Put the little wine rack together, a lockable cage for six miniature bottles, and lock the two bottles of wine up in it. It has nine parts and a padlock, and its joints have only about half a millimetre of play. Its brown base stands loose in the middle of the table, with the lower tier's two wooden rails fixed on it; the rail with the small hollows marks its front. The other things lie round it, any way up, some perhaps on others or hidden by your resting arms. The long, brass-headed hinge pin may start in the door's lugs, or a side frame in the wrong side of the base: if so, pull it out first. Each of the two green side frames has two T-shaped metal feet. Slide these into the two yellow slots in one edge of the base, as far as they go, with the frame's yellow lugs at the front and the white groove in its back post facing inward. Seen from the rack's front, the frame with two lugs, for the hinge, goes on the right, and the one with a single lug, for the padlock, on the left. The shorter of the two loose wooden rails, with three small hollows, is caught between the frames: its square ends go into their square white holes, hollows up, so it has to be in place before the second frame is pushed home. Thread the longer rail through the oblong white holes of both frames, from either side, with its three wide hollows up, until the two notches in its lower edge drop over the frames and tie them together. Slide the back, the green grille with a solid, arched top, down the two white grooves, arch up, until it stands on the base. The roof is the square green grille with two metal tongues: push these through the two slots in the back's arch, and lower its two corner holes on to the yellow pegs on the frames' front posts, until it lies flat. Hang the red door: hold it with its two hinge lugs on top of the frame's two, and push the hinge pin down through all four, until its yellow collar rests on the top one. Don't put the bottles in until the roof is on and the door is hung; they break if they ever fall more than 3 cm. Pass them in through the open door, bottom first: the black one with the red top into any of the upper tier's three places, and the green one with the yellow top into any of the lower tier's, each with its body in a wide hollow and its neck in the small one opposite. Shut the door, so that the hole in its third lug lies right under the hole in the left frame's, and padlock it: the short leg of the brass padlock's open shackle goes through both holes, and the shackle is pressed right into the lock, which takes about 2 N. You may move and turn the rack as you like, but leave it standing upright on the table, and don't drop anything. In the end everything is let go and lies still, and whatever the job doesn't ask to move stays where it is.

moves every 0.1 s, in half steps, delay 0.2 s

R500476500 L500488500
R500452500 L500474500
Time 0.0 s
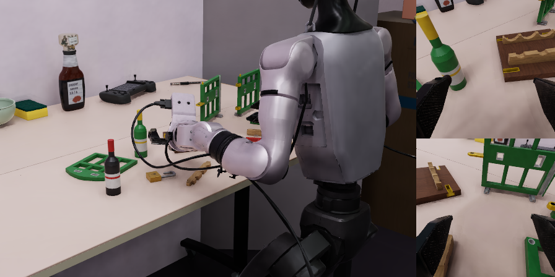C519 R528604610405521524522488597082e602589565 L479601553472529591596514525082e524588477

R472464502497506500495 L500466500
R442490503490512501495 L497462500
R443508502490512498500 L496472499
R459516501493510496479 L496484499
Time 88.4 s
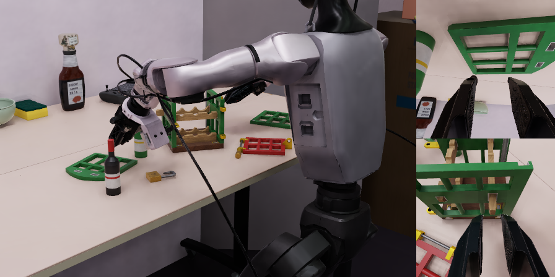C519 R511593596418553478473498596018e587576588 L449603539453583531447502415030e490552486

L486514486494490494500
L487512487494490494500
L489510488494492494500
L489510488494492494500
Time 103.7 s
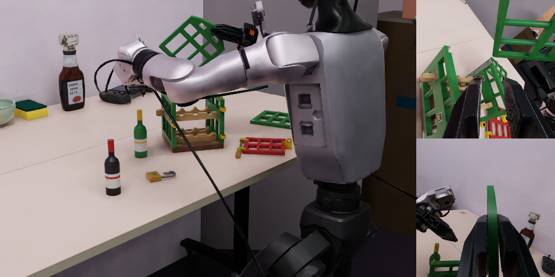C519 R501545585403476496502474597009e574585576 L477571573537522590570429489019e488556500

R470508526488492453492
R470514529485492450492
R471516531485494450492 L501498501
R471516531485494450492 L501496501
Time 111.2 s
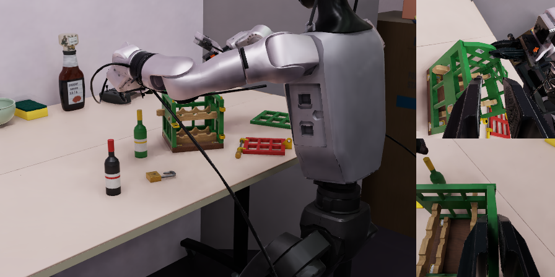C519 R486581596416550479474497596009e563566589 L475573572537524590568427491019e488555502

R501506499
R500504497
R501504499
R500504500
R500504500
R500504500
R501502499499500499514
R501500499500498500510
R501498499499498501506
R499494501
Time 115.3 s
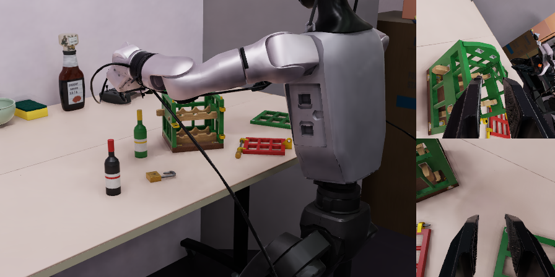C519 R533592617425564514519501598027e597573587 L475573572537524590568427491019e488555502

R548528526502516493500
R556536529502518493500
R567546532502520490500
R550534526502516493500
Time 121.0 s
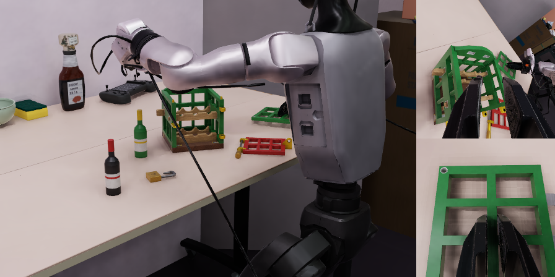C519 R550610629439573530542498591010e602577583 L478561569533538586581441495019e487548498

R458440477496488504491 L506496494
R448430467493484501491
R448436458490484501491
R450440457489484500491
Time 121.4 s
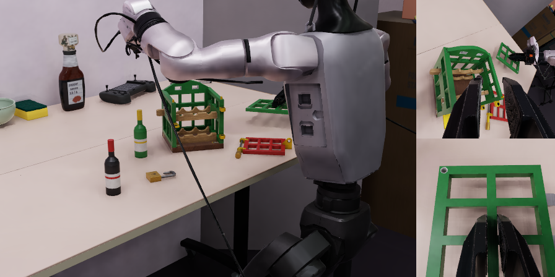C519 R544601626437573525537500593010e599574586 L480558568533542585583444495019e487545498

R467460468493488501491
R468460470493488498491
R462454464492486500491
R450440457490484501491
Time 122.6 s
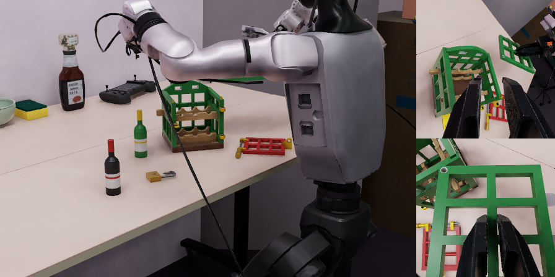C519 R525580609437578502517512598010e584555597 L480557568533541585583444495019e487545497

R467468457491486503491
R467472454494486503491
R458464448497486506491
R447452434496480507491e463460497
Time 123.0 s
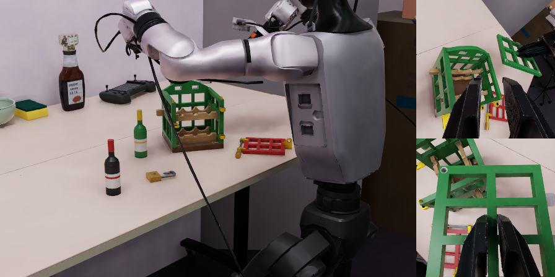C519 R519574602437578495509514599010e579549598 L480557568533541585583444495019e487545497

R465466453494486506491e482464498
R461474454496488507491
R451474444496484510491
R439464431498478513491
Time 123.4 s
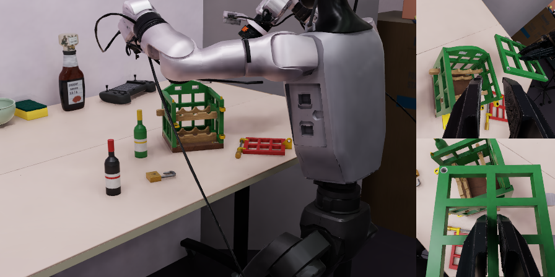C519 R513570594438578489500514599010e573545597 L480557568533541585583444495019e487545497

R458470454498486510491e476474493
R460488458503488511491e483486494
R453504451504486513491
R439510431505478517491
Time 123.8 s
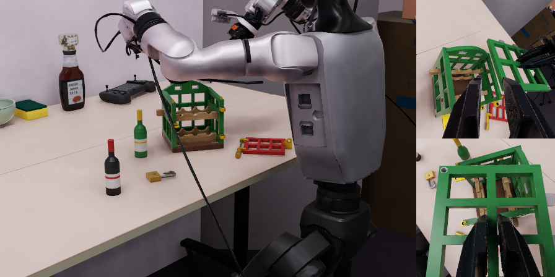C519 R506567586437576485491512599010e568544595 L480557568533541585583444495019e487545497

R443516449507482519491
R451520464507486516491
R457516472505490514491
R462510478505492514491
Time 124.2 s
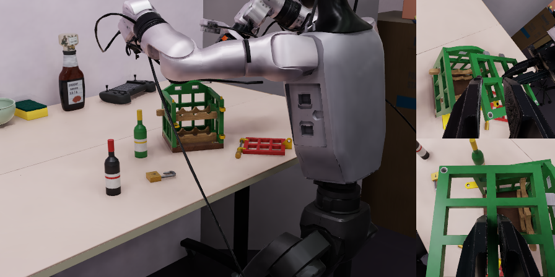C519 R498574576436574478477509597010e563546594 L480557568533541585583444495019e487545497

R471500484503494511491
R477498494501496510491
R482498501500498508491
R483496505498500510491
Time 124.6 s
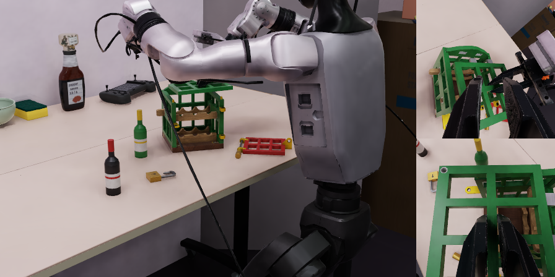C519 R494578573436573477473506596010e561549593 L480557568533541585583444495019e487545497

R484496507500500508491
R484494507500500508491
R484494507498500507491
R484494507497500508491
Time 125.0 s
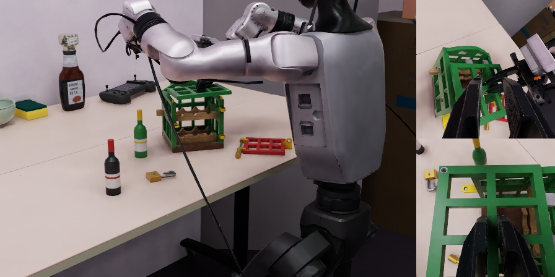C519 R494581575435573478473506596010e562550593 L480557568533541585583444495019e487545497

R486490505498500510491
R489488503498500507491
R490486501
R490486498
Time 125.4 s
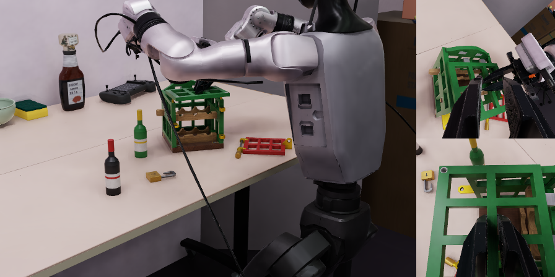C519 R493582576434572477473506596010e562551593 L480557568533541585583444495019e487545497

R492486497
R492486497
R492488497
R493488498
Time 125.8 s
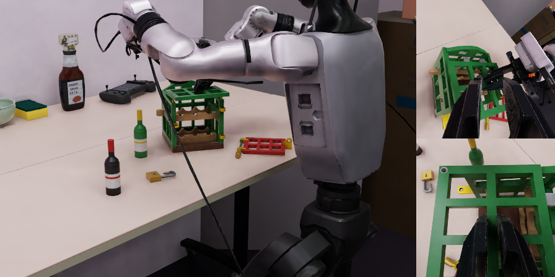C519 R493582576434572477473506596010e562551593 L480557568533541585583444495019e487545497

R493488498
R496492499
R499494499
R499498499
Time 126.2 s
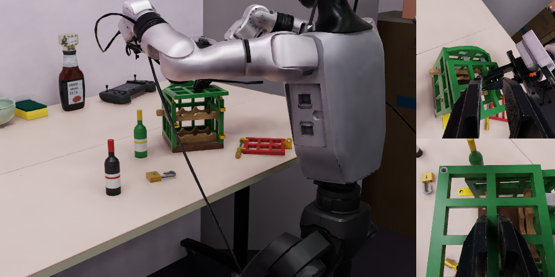C519 R492580576433571477473506596010e562550593 L480557568533541585583444495019e487545497

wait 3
R500504503
R500508506
R498510510
R500514514
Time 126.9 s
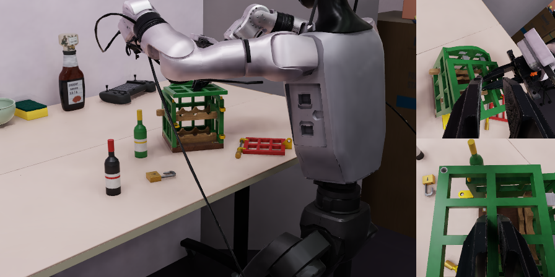C519 R491580576433570476472506596010e562550593 L480557568533541585583444495019e487545497

R501512513
R501508507
R501506504
R501506504
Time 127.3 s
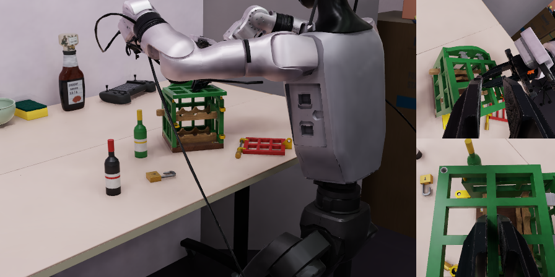C519 R491581577432570476472506596010e562550593 L480557568533541585583444495019e487545497

R501506504
R503506503
R501504501
hold
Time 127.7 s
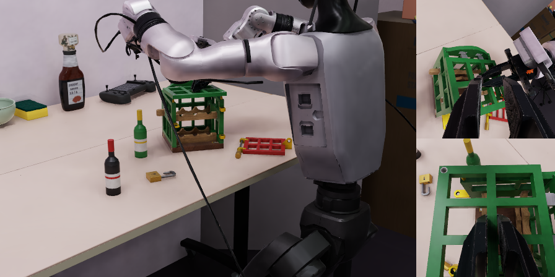C519 R491581577433570476472506596010e562551593 L480557568533541585583444495019e487545497

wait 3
R500502503501502501491
R499502504
R498502507
R498500510
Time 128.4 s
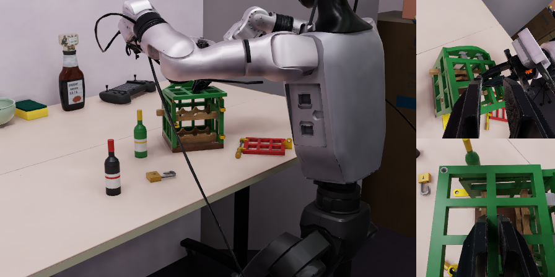C519 R491582577433570477473506596010e562551593 L480557568533541585583444495019e487545497

R497502514
R495502515
R495502518
R497504517
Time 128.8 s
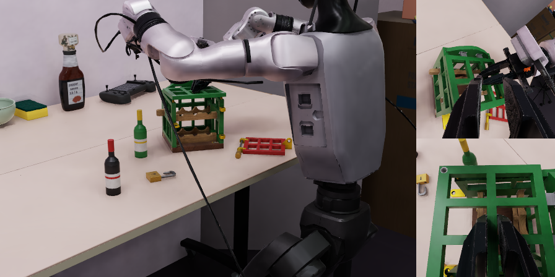C519 R491582579432570477473506596010e562551593 L480557568533541585583444495019e487545497

R497504514
R498502510
R500502506
hold
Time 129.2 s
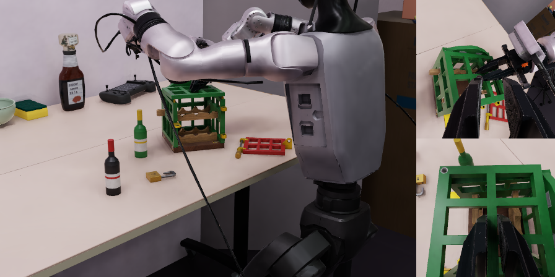C519 R490582581432569477473506596010e562550593 L480557568533541585583444495019e487545497

hold
hold
R503502503500498500491
R504502504501496499491
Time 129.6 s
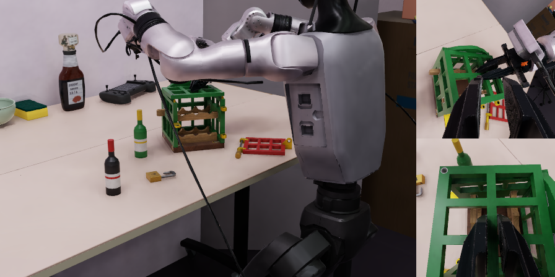C519 R490582581432570477473506596010e562550593 L480557568533541585583444495019e487545497

R504502504
R503504503504498501491
R503504503507500502491
R501506501508500503492
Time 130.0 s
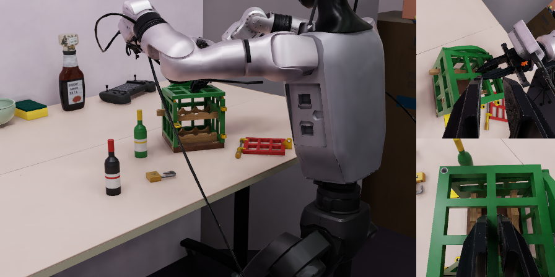C519 R490582582432570476471505596010e562550593 L480557568533541585583444495019e487545497

R500506500508500503491
R500506500508500503491
R500506500508500503491
R501504501
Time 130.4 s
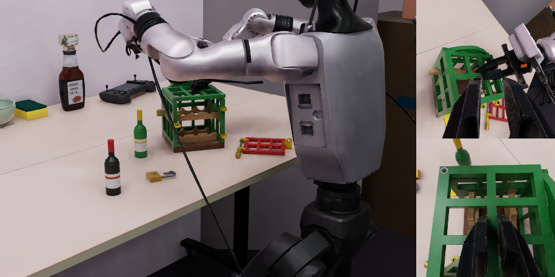C519 R490583582431570480471499596010e563550593 L480557568533541585583444495019e487545497

hold
hold
hold
hold
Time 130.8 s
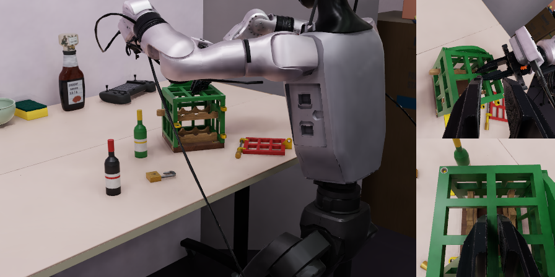C519 R490583582431570481471497596010e563551593 L480557568533541585583444495019e487545497

hold
R500502500500500500514
R501500499500500500510
R501500499499500499506
R501500496
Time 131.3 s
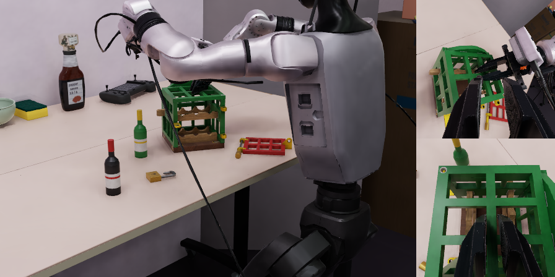C519 R490583582430569482471496596019e563551594 L480557568533541585583444495019e487545497

R501500496
R501500496
R501500496
hold
R508478500
R515456505501500501500
R521454499511486503500
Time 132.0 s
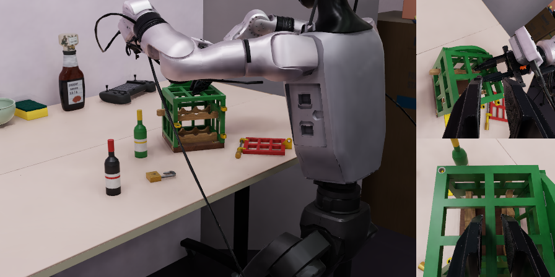C519 R491583583431570483472496596019e564550594 L480557568533541585583444495019e487545497

R520462489518472505500
R519476488527464505500
R517484492530464505500
R519486490530462505500
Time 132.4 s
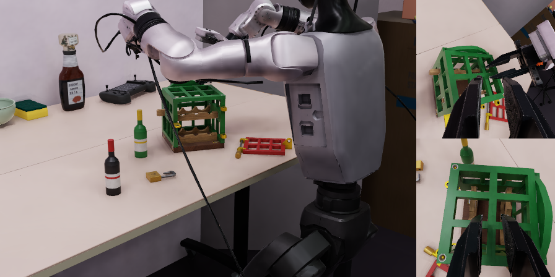C519 R495577582433572480461489591019e566545595 L480557568533541585583444495019e487545497

R519486490530462505500
R519488493530462505500
R519490493530462505500
R519490493530462505500
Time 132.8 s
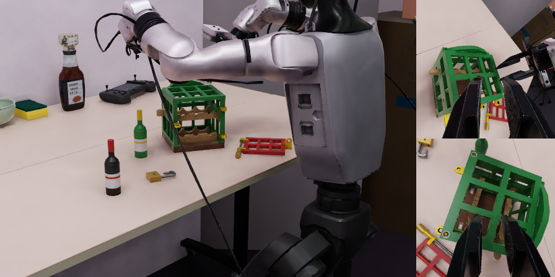C519 R499574581437575478442474577019e570541596 L480557568533541585583444495019e487545497

R519490490531460506500
R519492490530462505500
R520494492531462503500
R520498492531460503500
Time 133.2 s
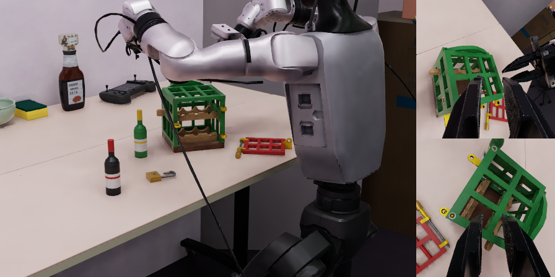C519 R503573580441578477427462557019e573538596 L480557568533541585583444495019e487545497

R520500495531460503500
R520504492530460505500
R520504492530462505500
R521508493530462505504
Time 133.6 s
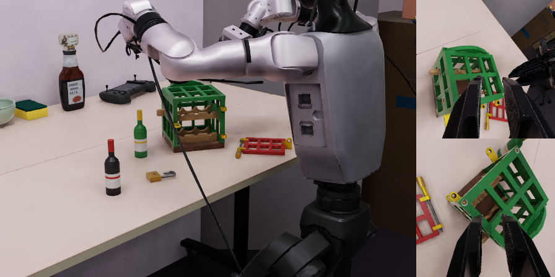C519 R507573578445581478418453532019e576536596 L480557568533541585583444495019e487545497

R521508493530460502500
R521510493530460502500
R521512493530460502500
R521516493530462505500
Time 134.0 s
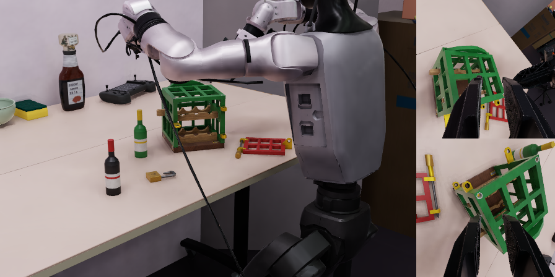C519 R511575577449584480414449505022e579536597 L480557568533541585583444495019e487545497

R523518492530462502500e514512503
R524522493530460502505e511512503
R521520493528460503505
R521520493530460505500
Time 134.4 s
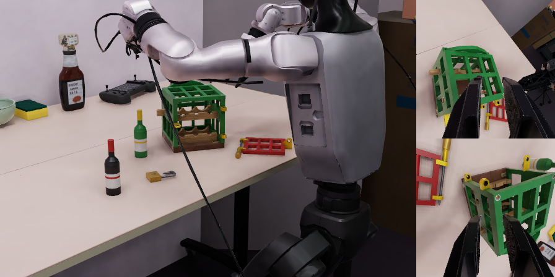C519 R515578576452586484416450478024e581536597 L480557568533541585583444495019e487545497

R524528493528462500500
R524532493528462500500
R524532493528462500500
R527536493528462500500
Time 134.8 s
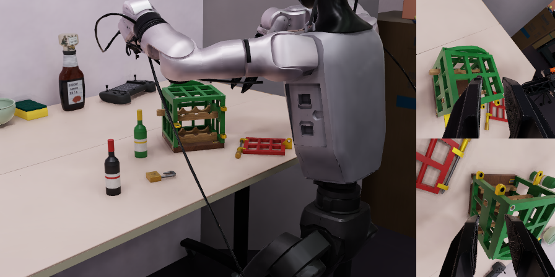C519 R518581575453588488426454452026e583537597 L480557568533541585583444495019e487545497

R527536493528462500500
R527540493528460500500
R527540493530460499500
R528544495530462499500
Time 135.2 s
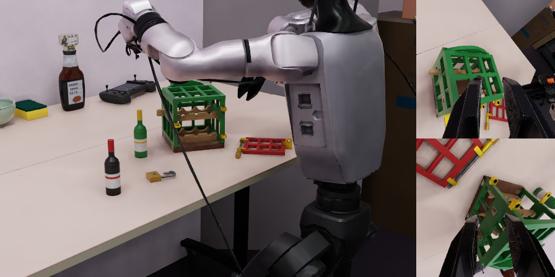C519 R522586574454588493440463429026e584538597 L480557568533541585583444495019e487545497

R528544495528462498500
R528546495528462498500
R527548493530462499500
R528548492527462499500
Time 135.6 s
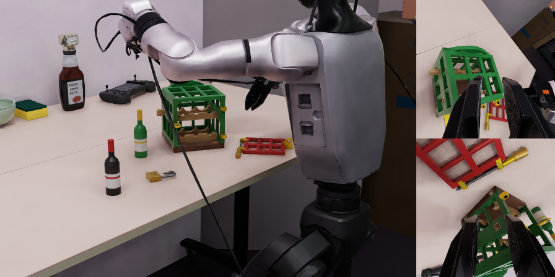C519 R526593574454589499457477413026e585540597 L480557568533541585583444495019e487545497

R526544492524464499500
R521536493518472499500e506528500
R519532493514478497500e504528501
R514526495513482499500
